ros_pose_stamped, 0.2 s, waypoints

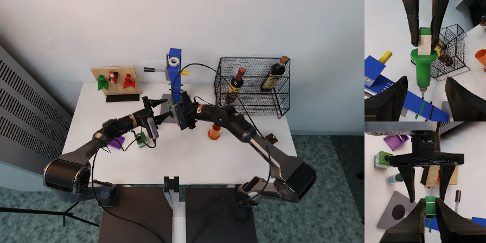R 272 19 321, 43 70 -57, 59 26 77, 14. L 308 52 277, 49 -87 -9, -58 -25 -77, 50. Camera -110 0 965, 46 -2 -89, 0 -100 2
right_pose: {position: {x: 0.2725, y: 0.0188, z: 0.3208}, orientation: {x: 0.393, y: 0.794, z: 0.462, w: 0.042}}
right_gripper: {position: 0.0139}
left_pose: {position: {x: 0.3080, y: 0.0520, z: 0.2771}, orientation: {x: 0.415, y: -0.609, z: 0.673, w: 0.057}}
left_gripper: {position: 0.0500}

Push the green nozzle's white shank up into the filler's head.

right_pose: {position: {x: 0.2725, y: 0.0187, z: 0.3210}, orientation: {x: 0.393, y: 0.794, z: 0.462, w: 0.042}}
right_gripper: {position: 0.0005}
left_pose: {position: {x: 0.3134, y: 0.0429, z: 0.2798}, orientation: {x: 0.413, y: -0.605, z: 0.679, w: 0.054}}
left_gripper: {position: 0.0504}
